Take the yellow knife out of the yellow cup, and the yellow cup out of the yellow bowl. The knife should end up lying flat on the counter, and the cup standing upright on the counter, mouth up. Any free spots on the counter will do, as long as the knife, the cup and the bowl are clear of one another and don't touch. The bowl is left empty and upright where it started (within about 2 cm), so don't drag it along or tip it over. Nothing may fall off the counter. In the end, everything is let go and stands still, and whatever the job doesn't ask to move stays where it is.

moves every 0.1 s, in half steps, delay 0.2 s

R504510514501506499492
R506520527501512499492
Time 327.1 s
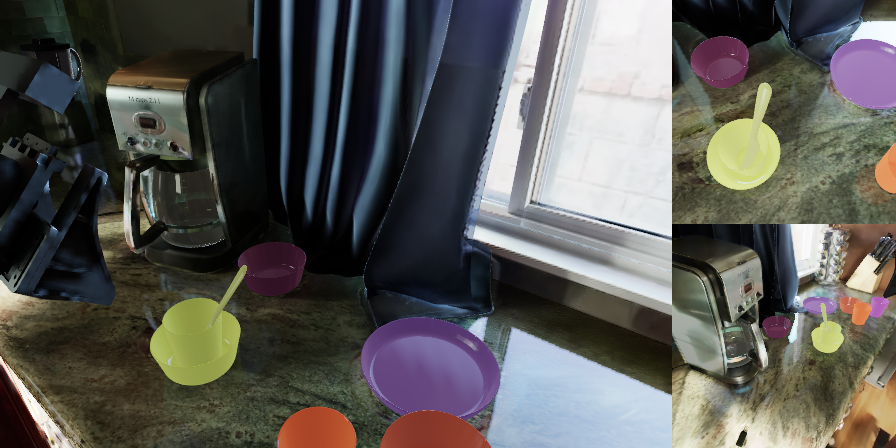C527 R446556336549568555575499434074

R510538549503522497493
R515560564503530500494
R518564548499528501500
R526574552497534503496
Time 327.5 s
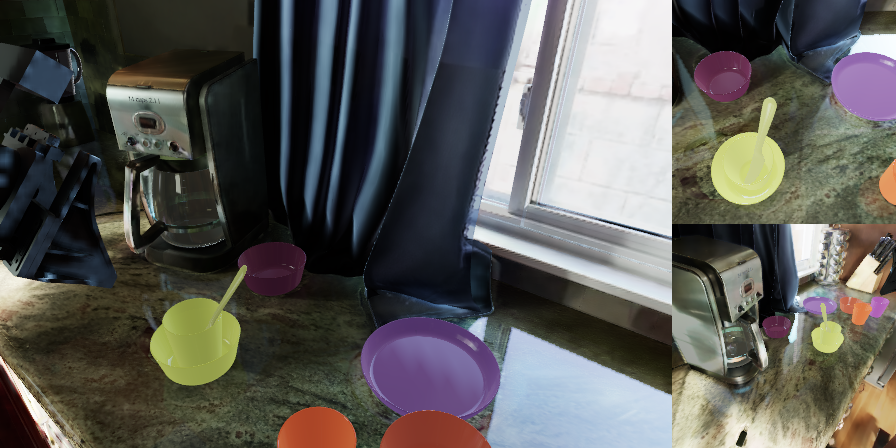C527 R446555341552564556574499432060

R529578558499538501493
R526578561499536501500
R525586562499536501495
R526582558499538501493
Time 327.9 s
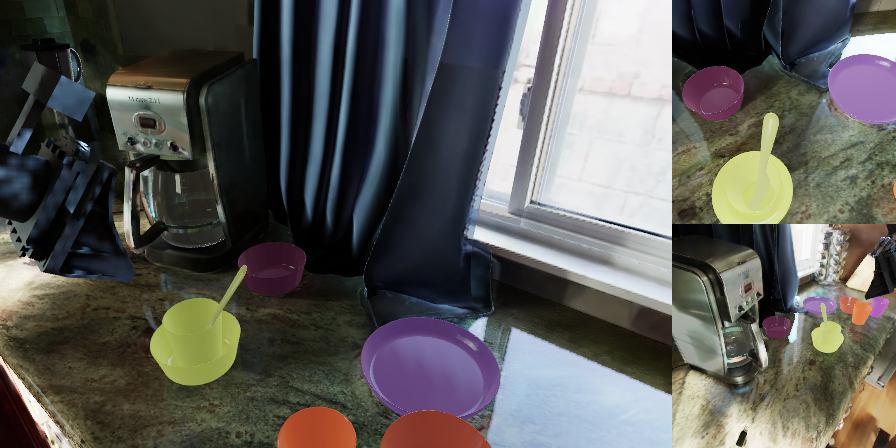C527 R448561349559562552565500424052

R523578552499536499500
R519570541497530500500
R517562532497526500500
R516556525497524500500
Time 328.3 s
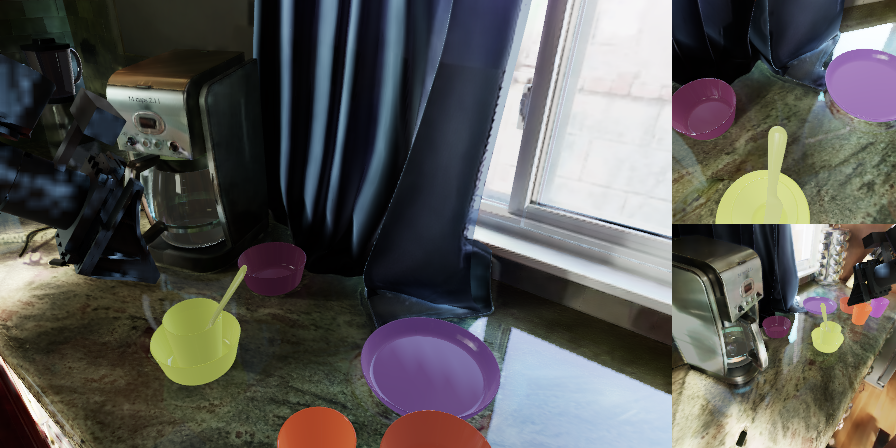C527 R450568359566560545555502416047

R511554523497520500500
R507552522494516500500
R507550519494514500500
R507548517493514502500
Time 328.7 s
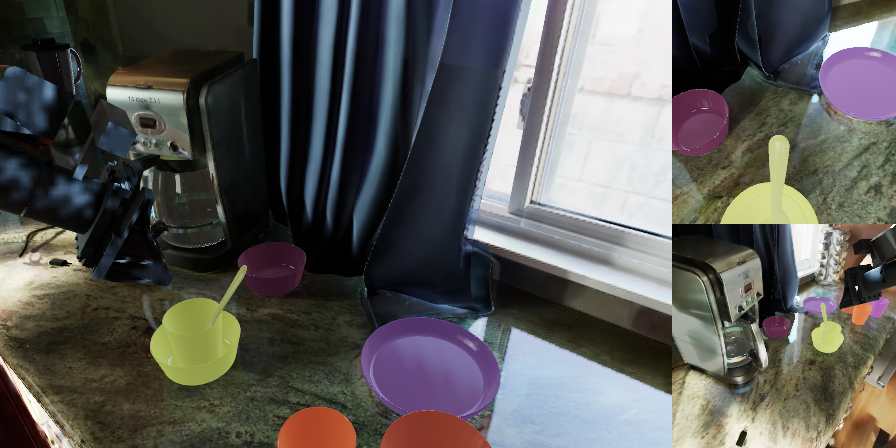C527 R452571363570559540548503412047

R507546517494512500500
R505544518494512500500
R505538518496512502500
R504536514496510502500
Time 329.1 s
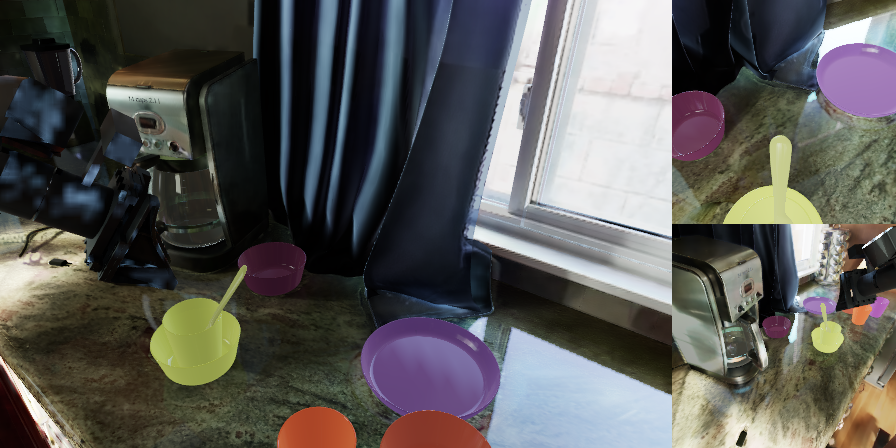C527 R452574365572559537544503410047

R503532511496508502500
R502528507494506500500
R502526507494506500500
R501526508494504500500
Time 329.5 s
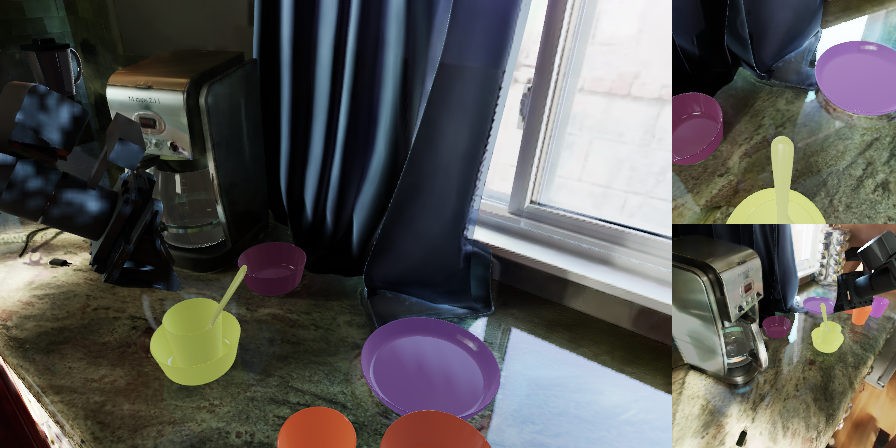C527 R453575366573559536542503409047

R501526508494504500500
R502526507496504502500
R502518504
R500506500
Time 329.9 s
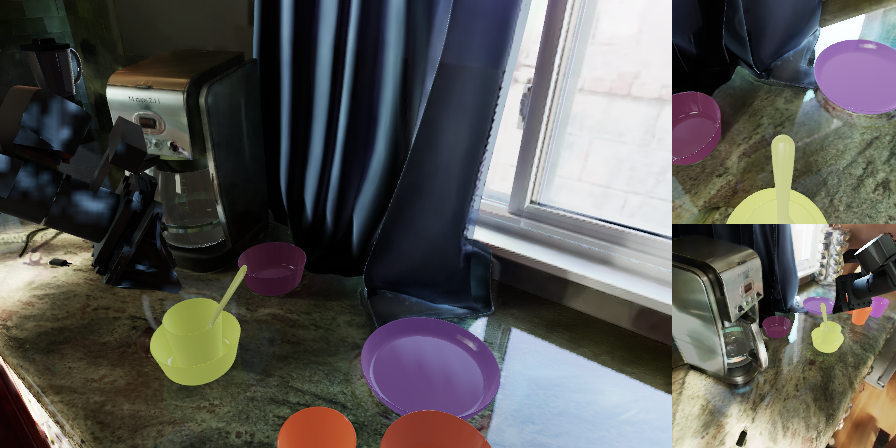C527 R453576366573559534541502409047

R501500499
hold
hold
R513504506501498496500
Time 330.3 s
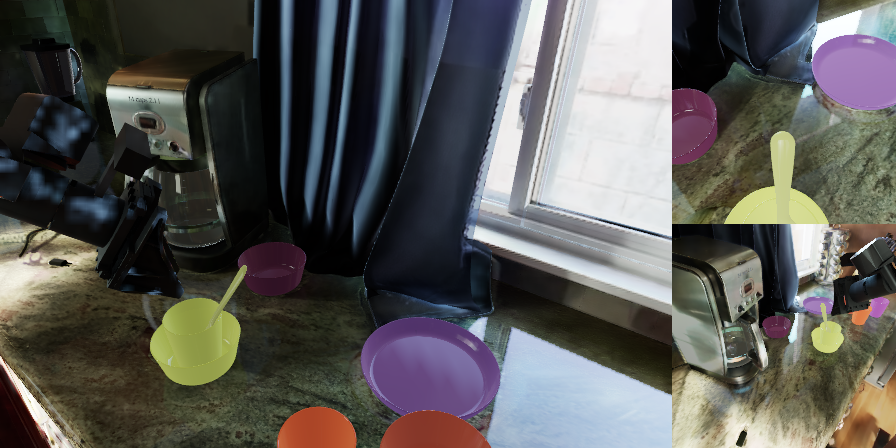C527 R453578367574559532539501408047

R526506513504500490500
R551514524506500481500
R572528527504502474500
R563536519499500477500
R566536513496500480500
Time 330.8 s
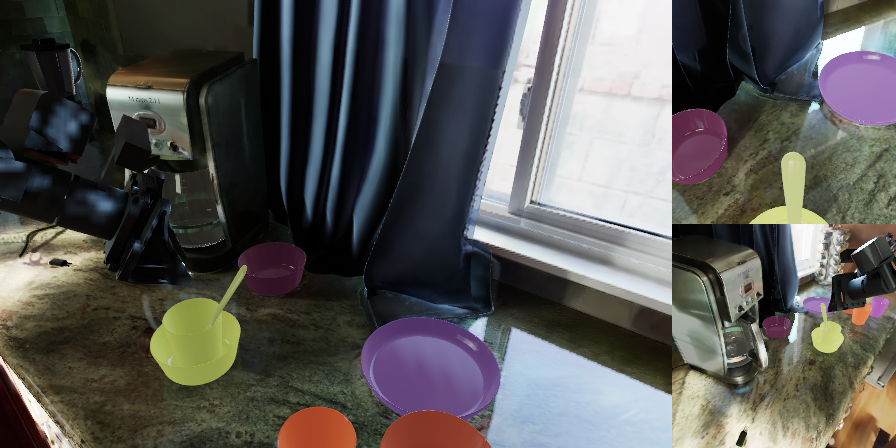C527 R456576371577553536539506408047

R566524513499500480500
R559516512499500483500
R551520505496500486500
R534524498492500491500
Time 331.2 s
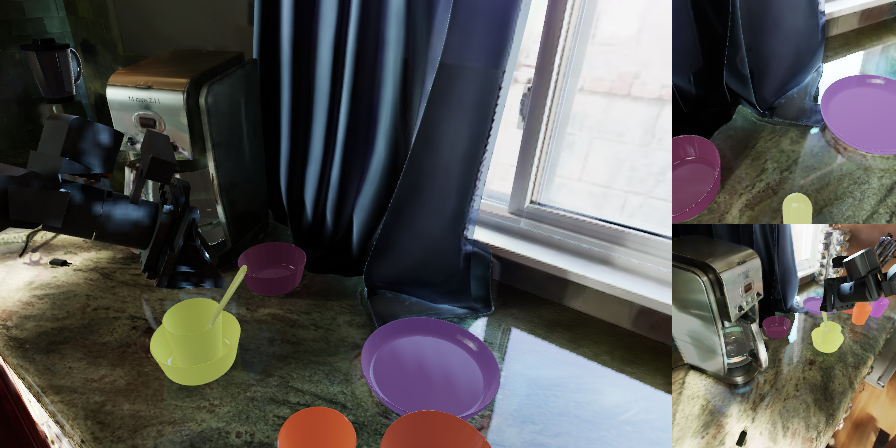C527 R465580375582544537539505408047

R524524494493498493500
R515524489490498496489
R512528487489500498489
R510530482487500499500
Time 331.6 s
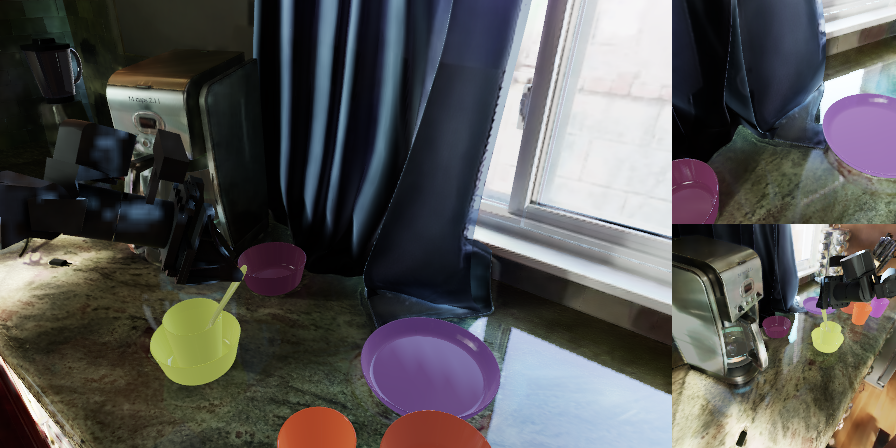C527 R469579377584539538539505408042

R509532484489500501500
R507532483487500502500
R507532483487500502500
R506530484487500502500
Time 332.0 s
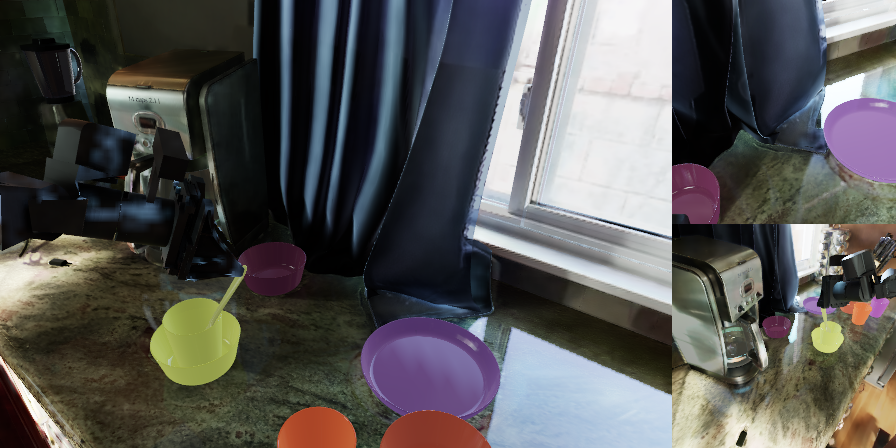C527 R470578378584538538539506408036

R505522488490500502464
R500512494494498500464
R497504497497498500478
R497504497497498500483
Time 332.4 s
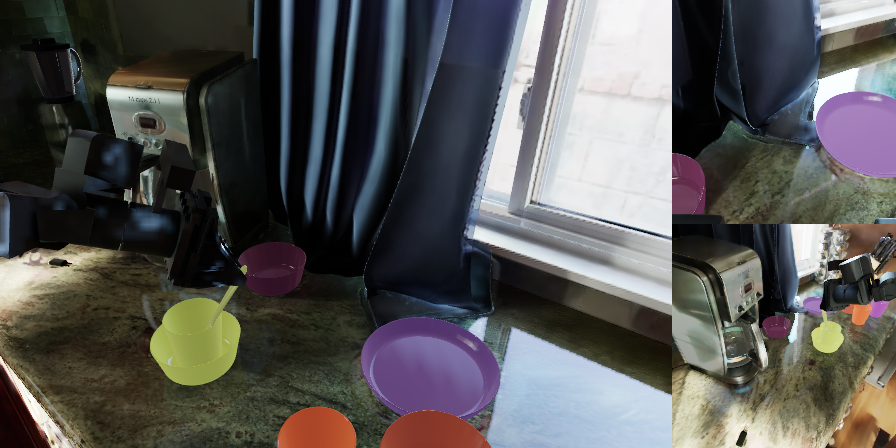C527 R471582376584540536539501408019

R497502497499500501483
R497502497499500501483
R501486499497500503490
R507470501496500504490
R517436505495500509490
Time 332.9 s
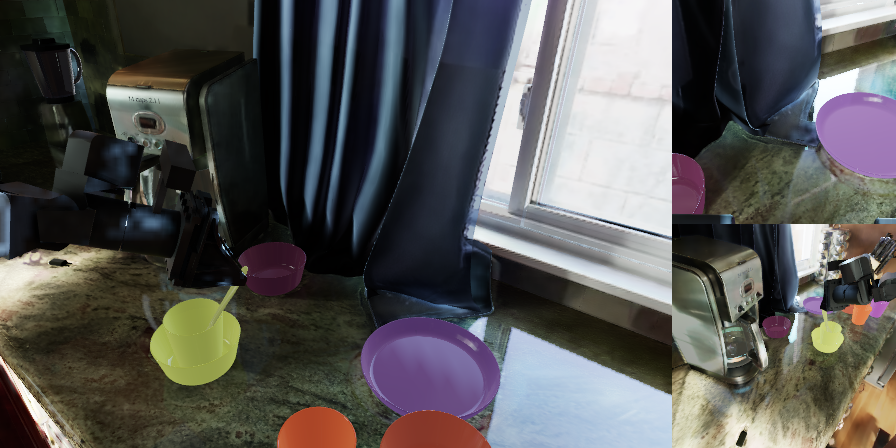C527 R471582376584540536539501408017

R526404513497498513490
R529374518498498520490
R522370514495496530490
R504422504492496527490
